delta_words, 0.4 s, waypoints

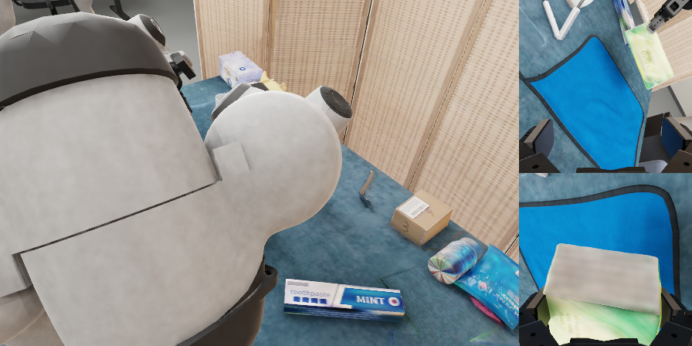R -21 569 603, -45 85 27, 34 44 -83, 77. L -220 555 905, 43 41 -81, -25 -80 -54, 85. Camera 698, 0 65 76, 100 0 0

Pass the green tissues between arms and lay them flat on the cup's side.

R left 30 up 10 away 60 tipaway 4 cw 6 tipleft 2 close 40 L right 30 up 20 near 70 tipnear 5 cw 4 tipleft 16
